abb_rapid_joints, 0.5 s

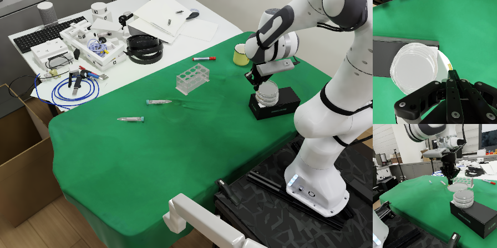R joints -24 -2 3 -154 2 151 -3, 389 -147 173, 0 1 -100, 33 94 1, 3. Camera -213 736 1053, 52 -43 -74, -63 -78 1
MoveAbsJ [-24.2,-2.4,3.5,-153.6,1.9,151.2,-3.2], vmax, fine, tool0;
g_MoveTo 2.9;

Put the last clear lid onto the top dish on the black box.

MoveAbsJ [-24.5,3.1,3.1,-150.6,0.1,153.4,0.0], vmax, fine, tool0;
g_MoveTo 0.0;
